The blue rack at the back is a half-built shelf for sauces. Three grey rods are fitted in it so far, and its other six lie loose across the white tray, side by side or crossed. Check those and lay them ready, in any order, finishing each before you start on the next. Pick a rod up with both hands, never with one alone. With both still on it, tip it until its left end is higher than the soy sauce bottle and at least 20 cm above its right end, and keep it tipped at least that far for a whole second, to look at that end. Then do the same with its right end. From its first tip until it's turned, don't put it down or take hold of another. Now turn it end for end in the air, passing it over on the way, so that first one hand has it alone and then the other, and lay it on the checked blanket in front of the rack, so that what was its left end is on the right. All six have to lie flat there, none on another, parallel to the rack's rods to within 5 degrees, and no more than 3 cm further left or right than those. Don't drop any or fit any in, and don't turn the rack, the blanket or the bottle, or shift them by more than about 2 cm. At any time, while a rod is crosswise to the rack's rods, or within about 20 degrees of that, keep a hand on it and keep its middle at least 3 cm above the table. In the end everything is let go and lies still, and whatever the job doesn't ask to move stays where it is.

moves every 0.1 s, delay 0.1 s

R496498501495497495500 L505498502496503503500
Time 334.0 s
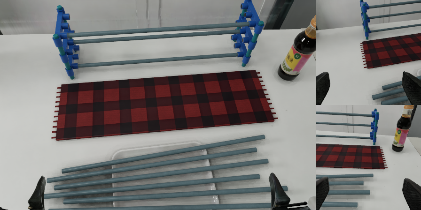C557 R571640300491528596599497511100 L430639295501533594599509496100

R493495502491493491500 L509496503491507506500
R486491507484487483495 L517493508485512510494
R481487511481482479495 L524489511481517513494
R478488516479478475488 L528491516480520515487
R476491520479475474491 L530494518479521516490
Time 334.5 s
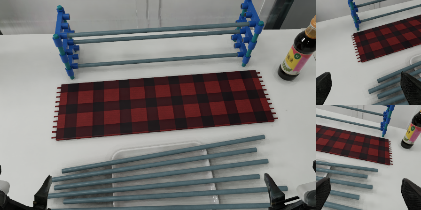C557 R566638301484546587595484526093 L435639298509550586597517480093

R474497524479473475484 L532499520480522516482
R471501526479472477487 L535502520480523515486
R469506528480471480479 L538507521480523515478
R467510529480470481485 L540510521480524515484
R465517529480468481477 L541515521480524515475
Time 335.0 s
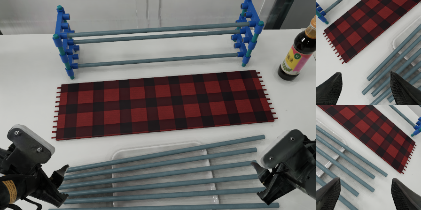C557 R555638311477575562569468565065 L447639306518576562580525445062

R463522529480468482484 L541520521481525515482
R462528527481468483478 L543526518481525515476
R461533526481467484485 L545531516480525514484
R461539523480467485486 L545535513480525514484
R462544521480467485492 L544539512480525514491
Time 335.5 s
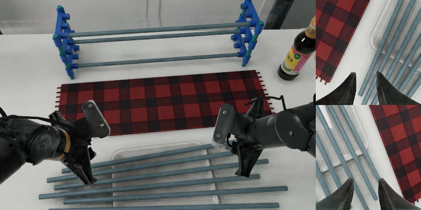C557 R540648322479594527524478594031 L463650315516594530551518416025

R467544516482470486500 L539540508482523513495
R473542512484474487500 L534538505483520512500
R482533508488480489500 L525530502487515509500
R489525505491485490500 L518523500490511507500
R495514502494491493500 L510512499494507504500
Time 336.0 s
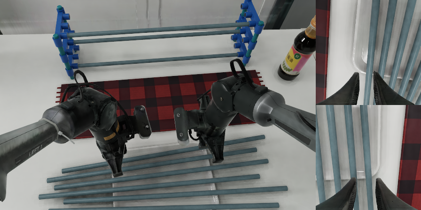C557 R527664328490600501487498599025 L476666319505600504524502403019

R499507501497495496500 L505505499497504502500
R501503500498497498500 L503501499
R501502500 L502500499
R501502500 L502500499
R501502500 L502500499
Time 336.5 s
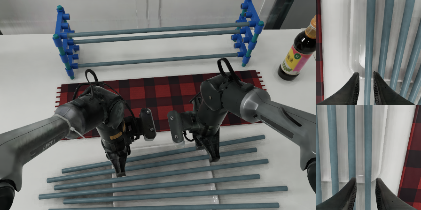C557 R526667328494600497482501598025 L477668319503600500521499402019

L502500499
hold
hold
hold
hold
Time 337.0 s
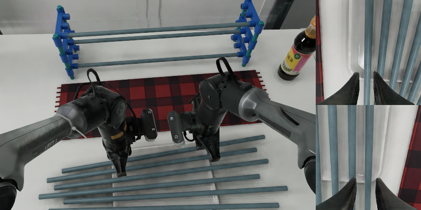C557 R526667328495600496481503598025 L478668319503600499520499402019

R500511501 L500509499
R500523502 L500518498
R500529502 L500525498
R500531502 L500529498
R500524500 L500523499
R500518500 L500517499
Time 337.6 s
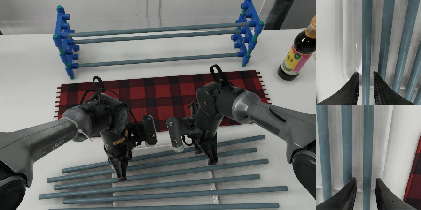C557 R527675329496600496480504598025 L477675318502600498519498402019

R500510499 L501510499
R500506498 L501506499
R500504498500501500495 L500504499
R500503498500501500495 L500503498
R500503498 L500503498
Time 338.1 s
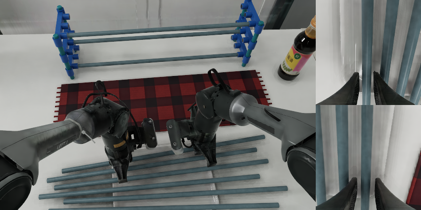C557 R527678329496600496480503598022 L477677319502600499519499402019

R500503498 L500503498
R500503498 L500502499
hold
R500500500500501501479 L501500500500499499482
R500500500500501500479 L500500500500500499482
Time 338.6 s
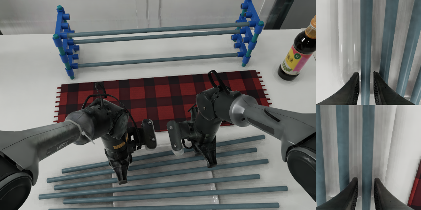C557 R527679329496600496480503598016 L477678318502600499519499402015

R500500500500500500489 L500500500500500500489
R499500499500500500489 L500500500500500500489
R500500500500500500489 L500500500500500500489
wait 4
R499491500501500501490 L499491501
R499483501 L498482502501500500490
R494467505506502503490 L494464508505501502490
R489452511511503505490 L490447514510502504490
R481445520517504508490 L483436526516505507490
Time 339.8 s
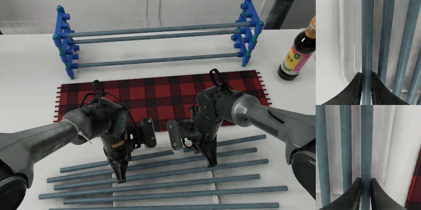C557 R526674328495600498482501598012 L477673318502600501518500402012

R476444526521505510490 L478432534521505510490
R472450531523507512490 L474435539523507512490
R469456533524508514490 L472437541523508514490
R467464533523509516490 L471442541522508515490
R466469532522509517490 L472445540521509516490
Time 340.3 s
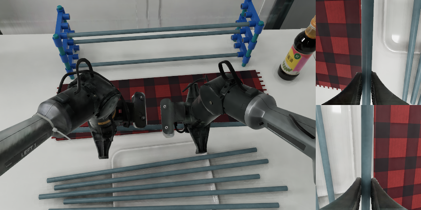C557 R517658337481595523493475597012 L467651331488596526506527404012

R465476531520509519490 L473448539520509518490
R465480531519510520490 L475450538518510519490
R468484527516508518490 L479457533515509518490
R472487524513507516490 L482465527511507516490
R482490516508504511490 L489477516507504510490
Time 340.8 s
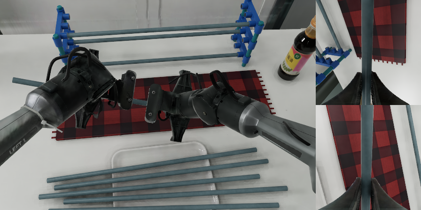C557 R504652347465581547514456588012 L457635346472583548485546412012

R490492510505502506490 L495486509504502506490
R495494506504500503490 L498492504502501503490
R496494505503500502490 L499493503
R496493505503500502490 L499493503
R496493505503500501490 L499493503
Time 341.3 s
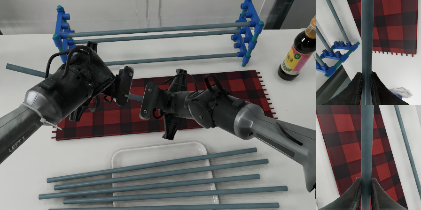C557 R501652349462578550519454587012 L455632348468580552480547414012

R497494505503499501490 L499494502
R498495504 L500496501
R498496503 L500498501
R498496502
R499497501
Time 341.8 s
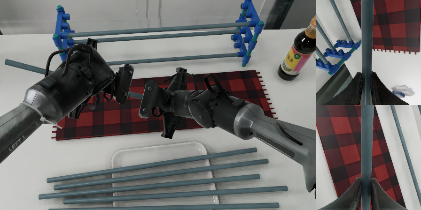C557 R501651350461576552521453586012 L455630349468578553478548415012

R499498501
hold
hold
hold
hold
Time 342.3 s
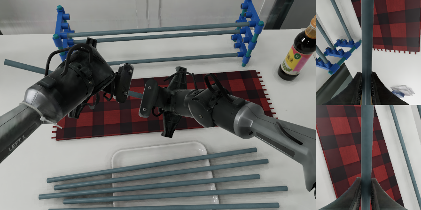C557 R501651350461576552520452586012 L455630349467578553479548415012

hold
R511496500500500495490 L508506499499500495490
R522493499499500490490 L516510499499500489490
R539488498498500481490 L529518499498501481490
R551484497497501474490 L540525500498501474490
R558481496497501471490 L549528500498501470490
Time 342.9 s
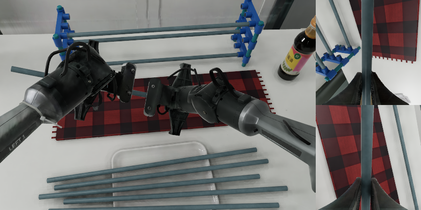C557 R505649351466579551515451586012 L458632349473581552484549414012

R559480496497501470490 L553529500498502469490
R558480496497502470490 L556529499498502469490
R556479497498502470490 L558528499498501469490
R554478497498501470490 L561526499499501469490
R552478497498501470490 L563524499499501469490
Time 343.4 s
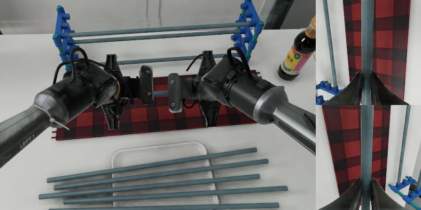C557 R529641351504587549493451587012 L479646349510586550507549413012

R544480497498501474490 L556519498500500473490
R535483497499501478490 L548514499500500478490
R521489498500501487490 L530506499501500486490
R511495497500501493490 L516502500501500493490
R504498497 L507499500501500497490
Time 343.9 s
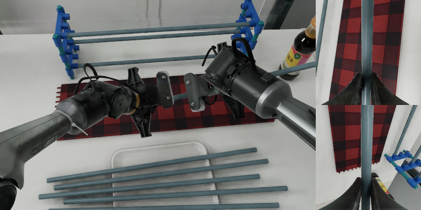C557 R544635352529582549478456587012 L497654349535580549521544413012

R501499498 L504497500
R501499497 L503497500
R501499497 L503497500
R501499497 L503497500
R501500497 L502498500
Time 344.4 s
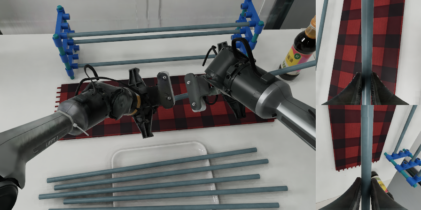C557 R544634352530582549477456587012 L498654349536580549522544413012

R500500498 L502498500
R500501498 L501498500
R500501498
hold
hold
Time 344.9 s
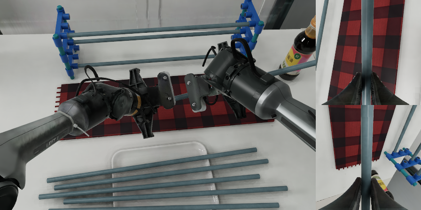C557 R544634352531581549477456587012 L498654349536579549522544413012

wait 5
R499501500500500501521
R500501500500500501521
R496492495503499501526
R496483490507498500512 L496500502
R500472485508500504506 L496494496496495497490
R504465483509501508500 L497488489494492494490
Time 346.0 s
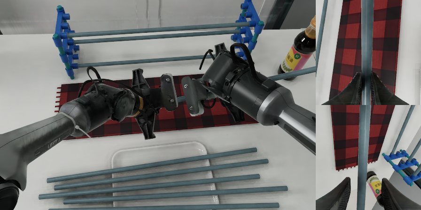C557 R541631349528580552475453585041 L500653349537579549520545413012

R507464481508508517500 L497483479490489491490
R507467479508514526500 L497483472486487490490
R505475482506520531500 L498487470485488490490
R503482486505523533500 L499490471485489491490
R501488490503525533500 L499493474486490492490
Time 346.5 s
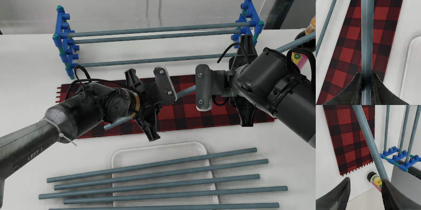C557 R542617341512580559501441581042 L500645342541578548537534413012

R499491492502526533500 L499495475487490492490
R497492495501526532500 L499496476487490493490
R496492497501526532500 L499497477488490493490
R495492498501527532500 L499497477488491493490
R495492499500527532500 L498498477488491493490
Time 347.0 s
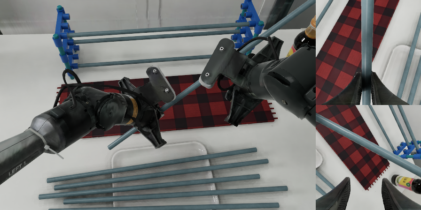C557 R539613337496581558551452571042 L501641334544579543551518416012

R494493500499527532500 L499498477488491493490
R493493501498527532500 L499499477488491493490
R491493502497527532500 L499499477488491492490
R491493503497528532500 L499500476488491492490
R489494503496528532500 L499500474487490492490
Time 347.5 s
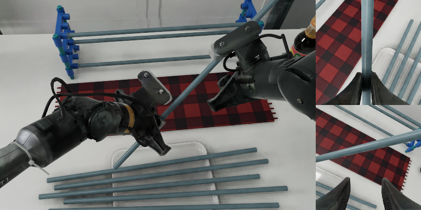C557 R535610336482579559587484547042 L501638326548578540562503421012

R487494502496528531500 L500500474487490492490
R481496500495527531500 L500500471485488490490
R477497499494527531500 L500500469484487489490
R469499495495522528500 L500501466483486488490
R464502492496519524500 L501501466483485487490
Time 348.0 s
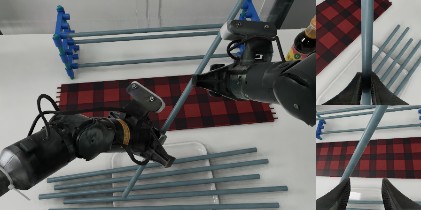C557 R527609335472575561596526512042 L502636315553577535572482433012

R469503491498512516500 L501501472486487489490
R476503493500508509500 L501501479489489491490
R489503499501504503500 L500501489493493495490
R497503503 L500501495496496497490
R502503505 L500501499498498499490
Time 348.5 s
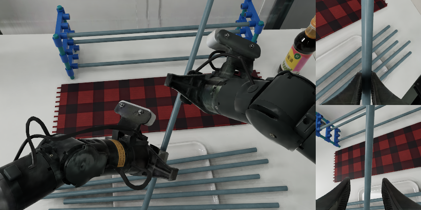C557 R515608329466571562590544499042 L503636306557575533577464447012

R503504505 L500502499
R504504506 L499502499
R504504506 L499502499
R502503505 L499502499
R502503504
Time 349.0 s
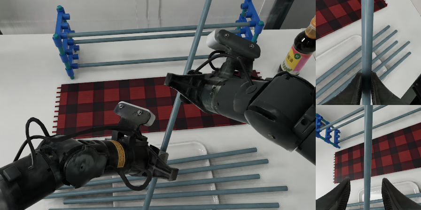C557 R515609330467570563590544498042 L503636306558575532577463448012

R502502503
R502501501
R501500500
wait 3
R496507507
R493514514
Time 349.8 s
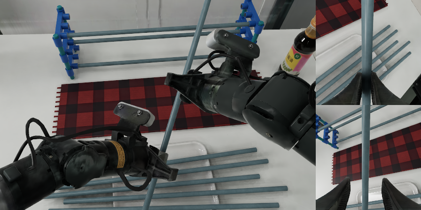C557 R515610331468571563590544498042 L503636306558575532577463449012

R491518518500500500492
R491519517500500500492
R494513512500500500489
R496508508500500500493
R498503504500500500491
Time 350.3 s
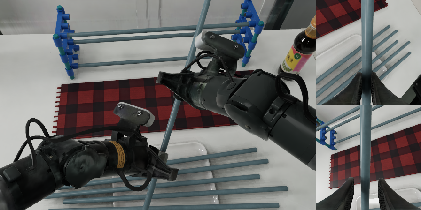C557 R512616337468571563590543497030 L503636306558575532577463449012

R499501502500500500493
hold
hold
hold
hold
R499499501501499500478
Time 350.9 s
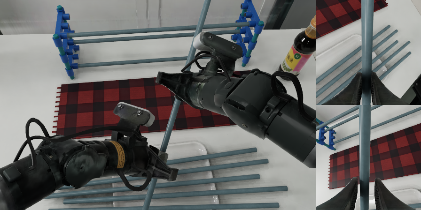C557 R512617337468571563590543497022 L503636306558575532577463449012

R499499501501499500478
R500499500500500500489
R500499500500500500489
R500499500500500500489
L500500500500500500521
L500499500500500500521
L493492497500500500524
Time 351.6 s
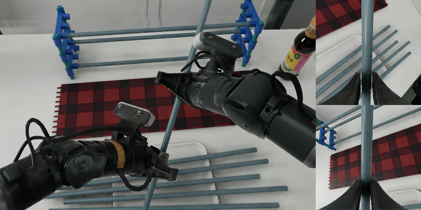C557 R512617337468571563590543497012 L503636306558575533577463449023

L487485493500500500511
R498497504501494495490 L482486493499500501505
R496495509501489491490 L479492494499501503500
R493495516502481484490 L473498496499502505500
R491498520502476479490 L469501495500503507500
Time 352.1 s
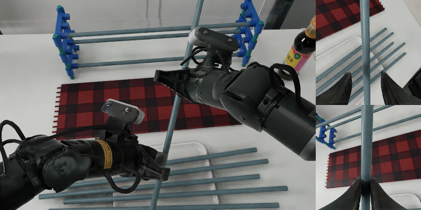C557 R511616340468572562593537505012 L498630304559573534577462449040

R490503522502472476490 L466506494502506510500
R490507523502471475490 L465510494502508511500
R489513523502470475490 L464514495503510514500
R489516524502470475490 L464517495503512515500
R489521525502470475490 L464521494503514517500
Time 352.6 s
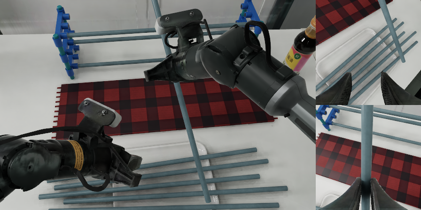C557 R506618351471579554590504543012 L486631303553578533577472442040

R489525525502470475490 L462524494503515519500
R488530526502469476490 L461527494502518520500
R488534527502469476490 L460529494502519521500
R488539528502469477490 L460531493500522521496
R488543528502469477490 L459533492499524522500
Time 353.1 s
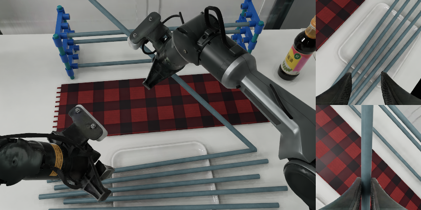C557 R501631363477586546559474576012 L472638301541587527567492426039

R489549529503469476490 L459537491496527522489
R490554530504469476490 L459540490494528522491
R490560530504471477490 L462543491492530521487
R490565529503472478490 L464543491490530519491
R491561522503479484490 L477541495491525515494
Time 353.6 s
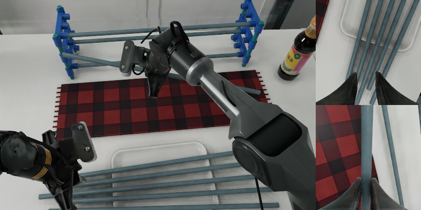C557 R496654376486589542511459590012 L457651299524596514537504407023

R493555515502485489490 L488537499491519511500
R493539507502492495490 L494526499493511507500
R493526504503496499490 L496515500496506504500
R493513502503499501490 L497507498498503502500
R495509500 L498505497498503502500
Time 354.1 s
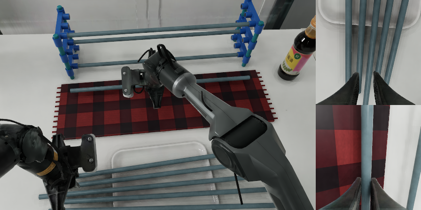C557 R495675381490590542490457590012 L453661299515599503519500402019

R496505498 L498505497497502502500
R496503497 L497505496497502502500
R496501497 L497504497497502502500
R496501496 L498502497
R496500497 L499501498
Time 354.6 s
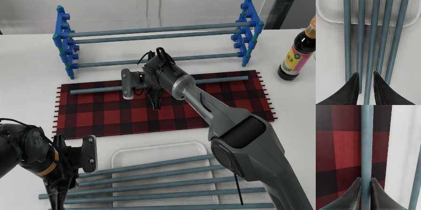C557 R495677381490590543489456589012 L453662299514599502517500402019

R496500497
R497499497
R498499498
hold
R500497501
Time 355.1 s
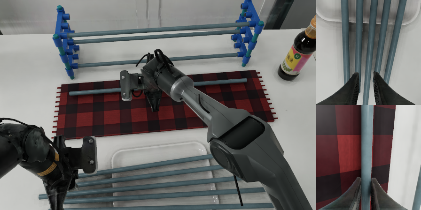C557 R494678380490590543490456589012 L452662298514599501517499401019

R500497501
R500497501
R500497501
R500498501
R500498501
R500498501
R500498501
R500498500500500500514
R501497500500500500511
R501493499500500500510
R501490497
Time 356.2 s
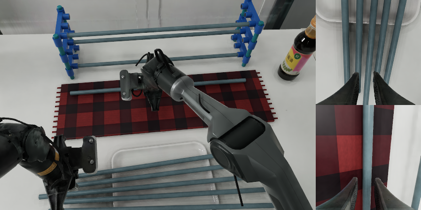C557 R494677380490590543490456589022 L452662299514599501517499401019

R508478489498499499500
R514468481495499498500
R527467462489499496500 L501500501
R537471448484499495500
R542485435480498496500 L506501507500500501500
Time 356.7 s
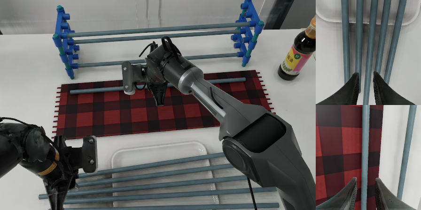C557 R498663374490591541489458590023 L453662299514599501517499401019

R542495428478498496500 L511501513500500503500
R538506423478497497500 L520502520500499505500
R535511421478497498500 L526502524500498506500
R529517419479498499500 L531505523499498506500
R525520419479498499500 L534507521499498506500
